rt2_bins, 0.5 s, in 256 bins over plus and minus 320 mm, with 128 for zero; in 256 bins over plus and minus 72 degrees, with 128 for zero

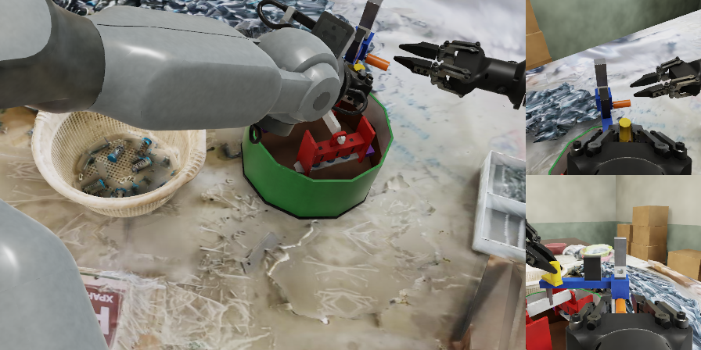R 690 -188 181, 48 86 -20, 87 -49 2, 30. L 618 -91 211, 63 -53 -57, -64 -76 0, 17. Camera 9 197 851, 55 -17 -82, -9 -99 14

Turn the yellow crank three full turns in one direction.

0 128 128 128 128 128 128 168 119 130 128 128 128 128 255
